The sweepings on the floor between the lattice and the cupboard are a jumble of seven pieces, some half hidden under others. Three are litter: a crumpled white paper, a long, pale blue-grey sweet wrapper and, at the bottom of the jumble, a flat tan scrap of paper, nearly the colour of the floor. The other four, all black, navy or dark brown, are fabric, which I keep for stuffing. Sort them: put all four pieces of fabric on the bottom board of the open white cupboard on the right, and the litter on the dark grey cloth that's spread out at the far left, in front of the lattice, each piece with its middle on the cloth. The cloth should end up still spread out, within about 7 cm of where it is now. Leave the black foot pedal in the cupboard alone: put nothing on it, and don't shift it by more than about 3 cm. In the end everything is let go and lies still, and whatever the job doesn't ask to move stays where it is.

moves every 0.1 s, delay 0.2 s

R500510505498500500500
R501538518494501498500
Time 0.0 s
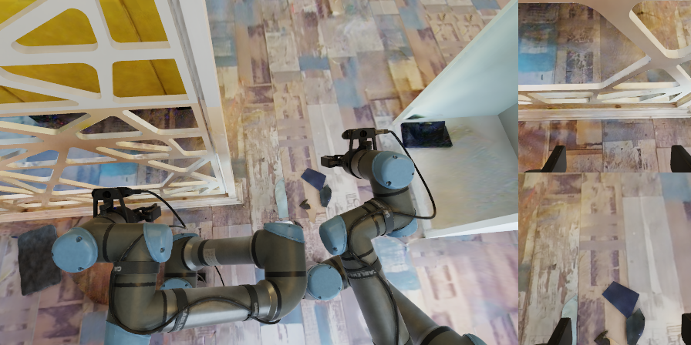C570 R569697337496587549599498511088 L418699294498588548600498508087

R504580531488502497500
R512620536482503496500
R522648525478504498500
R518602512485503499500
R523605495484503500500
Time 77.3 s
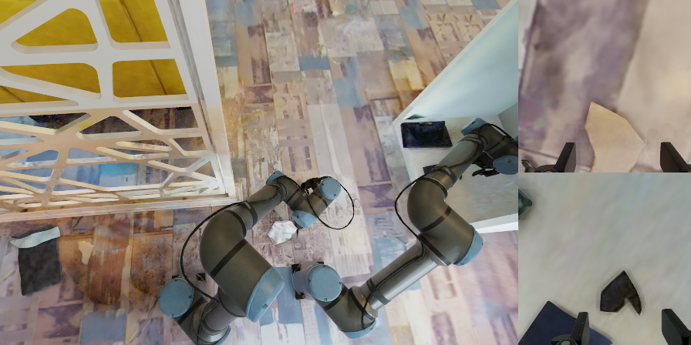C570 R743775359500600500577500437062 L568800316500600500592500539073

L499506500
L499505500
L499505500
L499505499
L499505499
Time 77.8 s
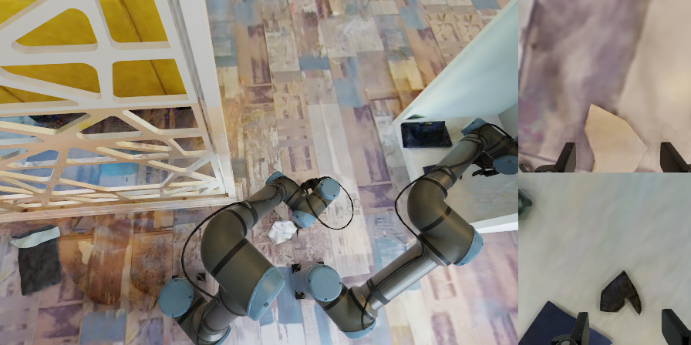C570 R743775359500600500577500437062 L568801316500600500592500539073

L499505499
L499505500
L499506500
L499506499
L499505499
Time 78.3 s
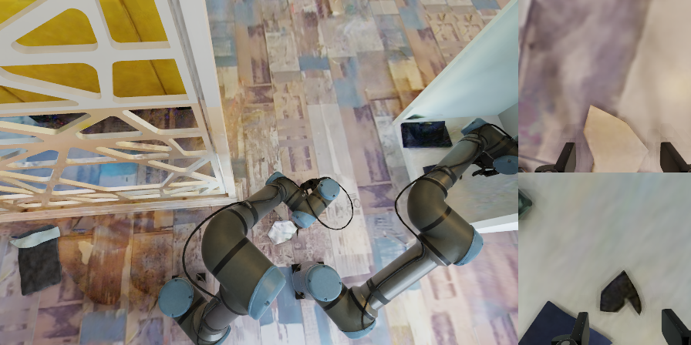C570 R743775359500600500577500437062 L568802316500600500592500539073

L499503499
L499503500
L499502500
L499502500
hold
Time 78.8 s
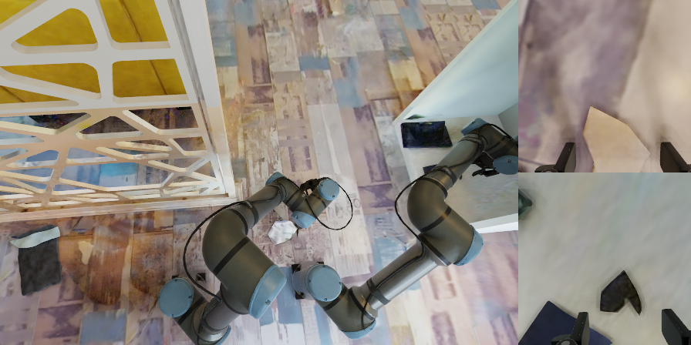C570 R743775359500600500577500437062 L568803316500600500592500539073

hold
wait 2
L500500500500500500460
L500500500500500500460
L500500500500500500460
L499501499500500500460
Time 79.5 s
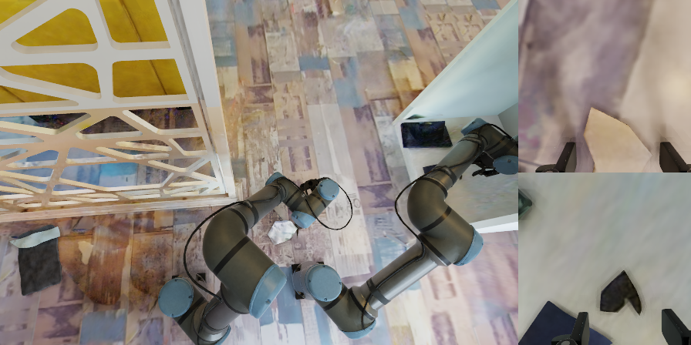C570 R743775359500600500577500437062 L568803316500600500592500539056

L499501499500500500460
L499501499500500500460
L499501499
L499501499
L499501499
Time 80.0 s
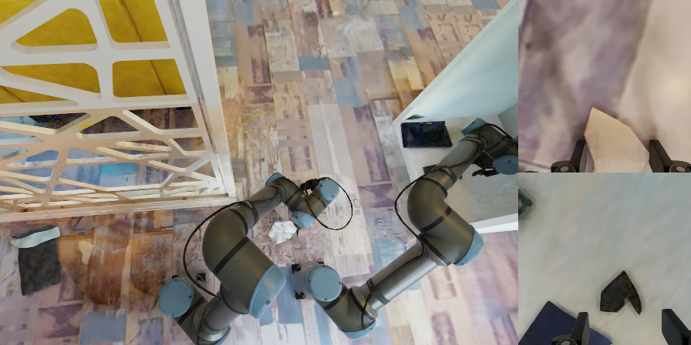C570 R743775359500600500577500437062 L568803316500600500592500539056

L499501499
L499495499
L499489499
L499484499
L501480501
L501480501
L501484502
L501490502
L501495502
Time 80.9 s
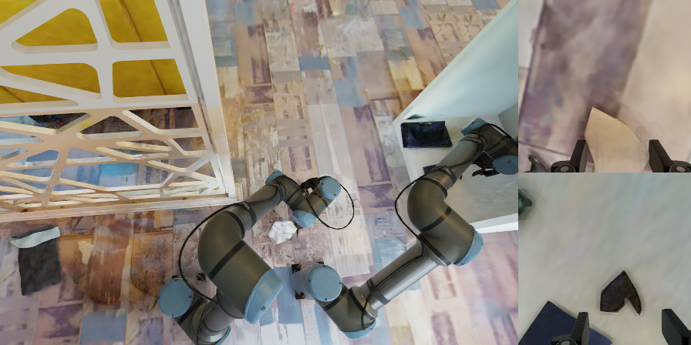C570 R743775359500600500577500437062 L567797316500600499592500539056

L502496501
L502497501
L502497501
L501498500
hold
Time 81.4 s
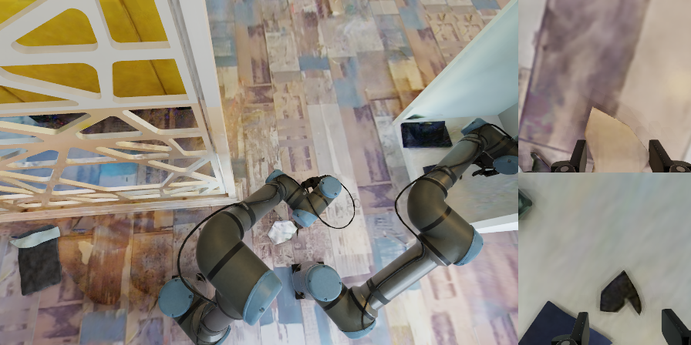C570 R743775359500600500577500437062 L567796316500600500592500539056

hold
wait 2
L495496500
L482485498
L463472495
L445460490
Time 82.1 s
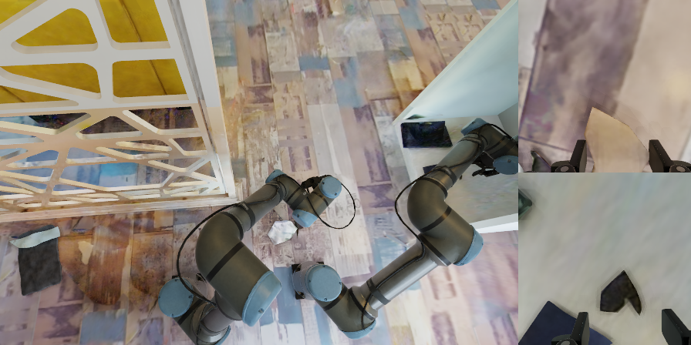C570 R743775359500600500577500437062 L566794316500600500592500539056

L431455484
L421454476
L416459468
L417467461500499501490
L423477458
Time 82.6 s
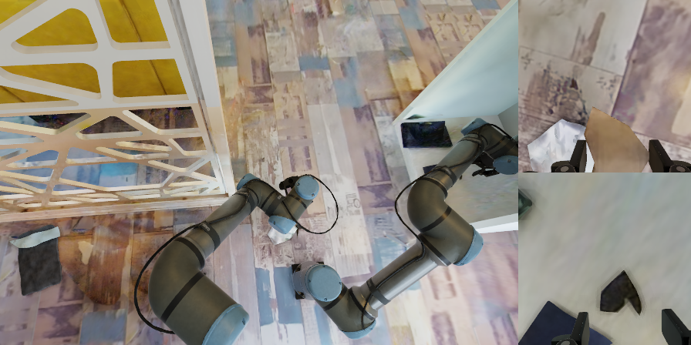C570 R743775359500600500577500437062 L536775307500600500592500539056

L432487458
L444495462
L458499468
L474501480
L488501491
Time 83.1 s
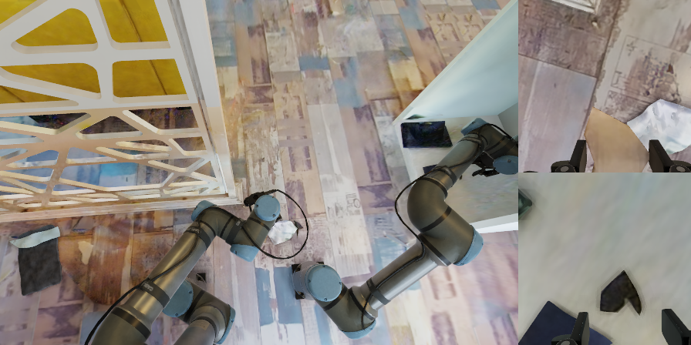C570 R743775359500600500577500437062 L508768288500600500592500539056

L496502498
hold
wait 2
L496501501
L488499506500497501490
L476497513501492501490
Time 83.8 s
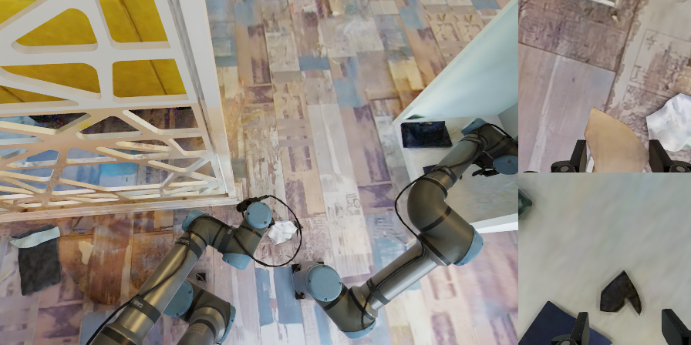C570 R743775359500600500577500437062 L505769286500600500592500539056

L462496518501487500490
L450496520500484500490
L441496519500481500490
L434496516500478500490
L429496511501476500490
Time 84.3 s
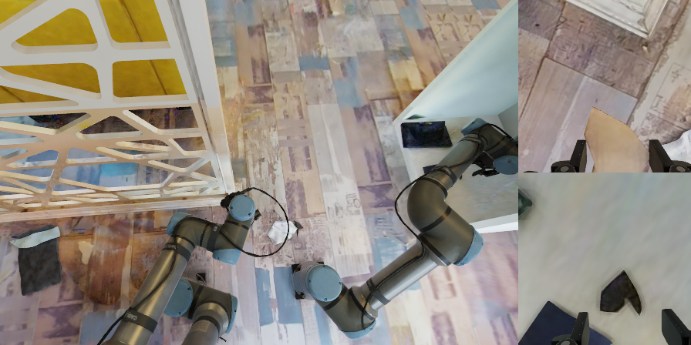C570 R743775359500600500577500437062 L487767293499600500583501556056

L427497505500475501490
L428499499500474501490
L430501492500474501490
L435502487500474500490
L442503482500476501490
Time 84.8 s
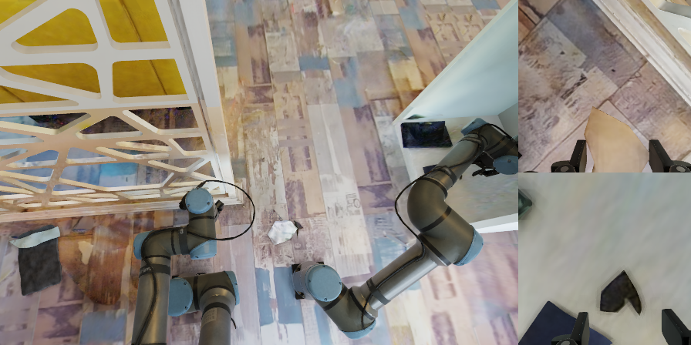C570 R743775359500600500577500437062 L455766294498600500555501584056

L449505480500477501490
L457506479500479501490
L465505480500481500490
L474504482500485500490
L481504486500489500490
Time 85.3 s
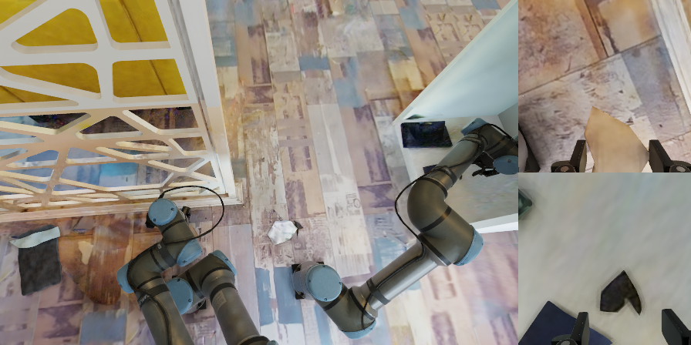C570 R743775359500600500577500437062 L433768286497600500522501598056

L489503492500493500490
L495502496500496500490
hold
hold
hold
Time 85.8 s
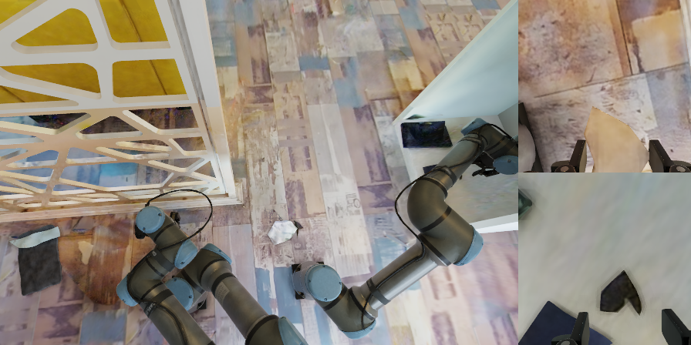C570 R743775359500600500577500437062 L428769282497600500511501599056

hold
L498499501
L489495505
L476489511500497500490
L460483517500495500490
L445480521500493500490
L430479522500493499490
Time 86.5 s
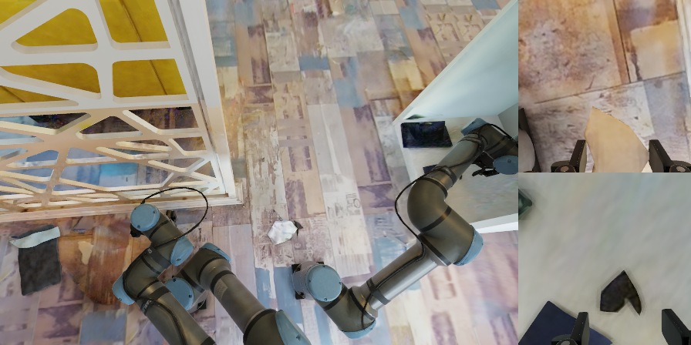C570 R743775359500600500577500437062 L423766284497600499509501600056

L415481520500492499490
L402485516500491499490
L390492509500490499490
L380499500500490499490
L373508488501489499490
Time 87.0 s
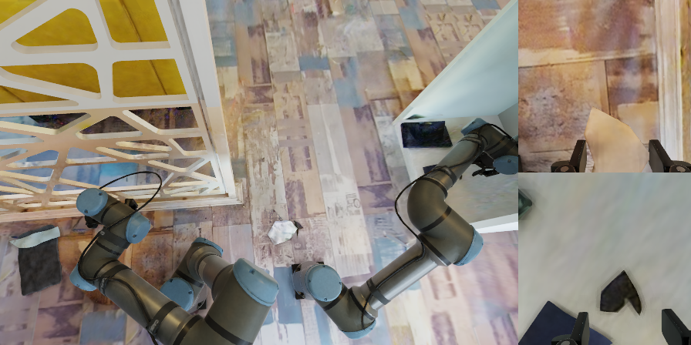C570 R743775359500600500577500437062 L387758291498600499496501600056

L370518475501489500490
L373527462501489500490
L378535450500490500490
L388541441500490499490
L400546436500491499490
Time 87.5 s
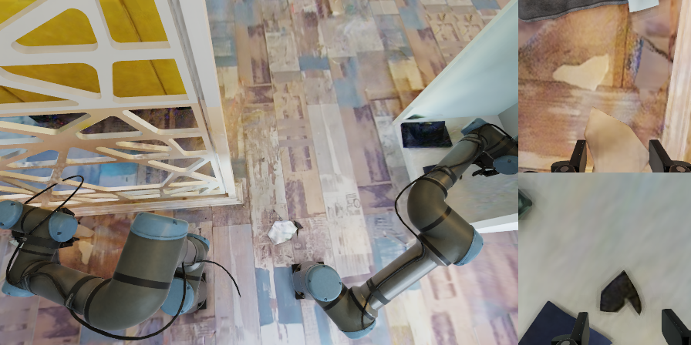C570 R743775359500600500577500437062 L331765281499600499480501598056

L415546435501492499490
L430544438501493500490
L446539445501494500490
L462531458500496500490
L477519474
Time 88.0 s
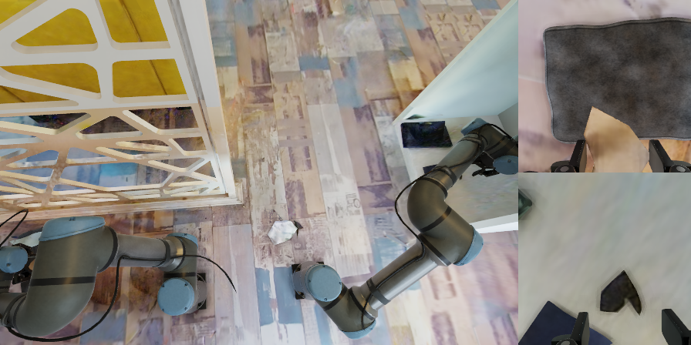C570 R743775359500600500577500437062 L291784252500600500467500594056

L489509489
L496503497
hold
hold
hold
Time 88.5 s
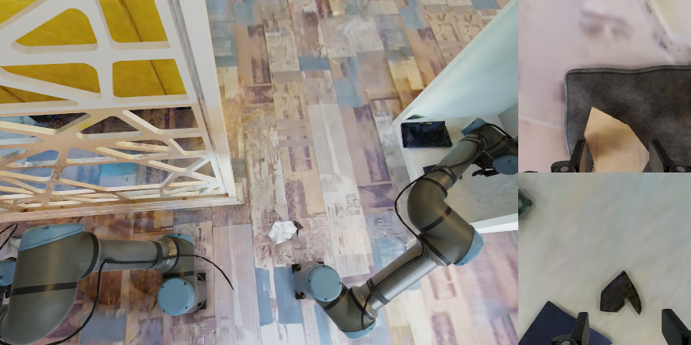C570 R743775359500600500577500437062 L284791243500600500464500593056

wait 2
L500506500
L500512500
L501516500
L501516500
L501513500
L501508500
L501504500
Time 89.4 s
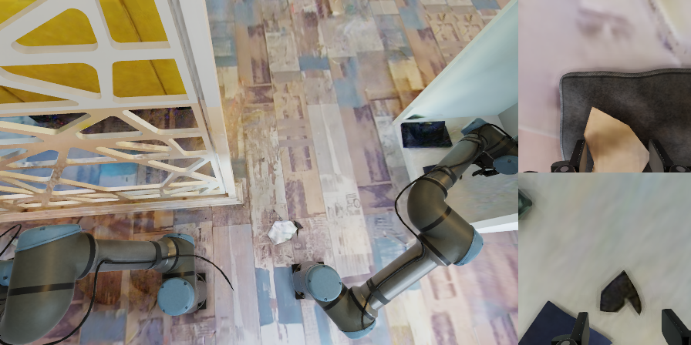C570 R743775359500600500577500437062 L283797242500600500464500593056

L501501500500499500531
L501501500500499500531
L501501500500499500531
L501500500500500500524
L501500500500500500510
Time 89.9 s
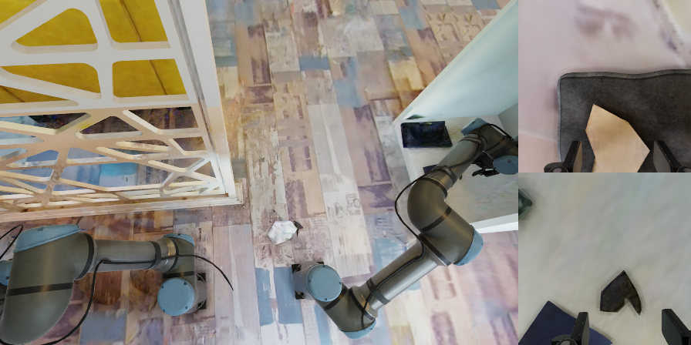C570 R743775359500600500577500437062 L283798242500600500464500593077

hold
hold
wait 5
L500494500
L500488500
L500483500
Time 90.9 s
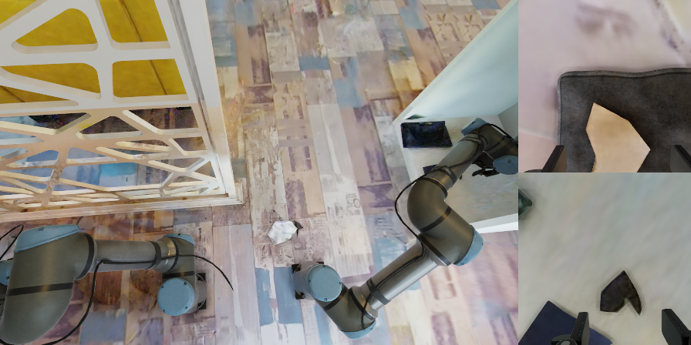C570 R743775359500600500577500437062 L283798242500600500464500593087

L499482500
L499483500
L499483500
L499483500
L500488500
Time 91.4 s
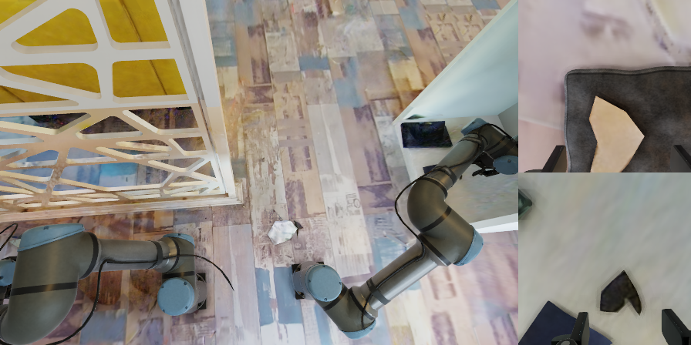C570 R743775359500600500577500437062 L284790243500600500464500593087

L500494500
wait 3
L503497504
L514489517
L531476536500498500500
L551464555500497500500
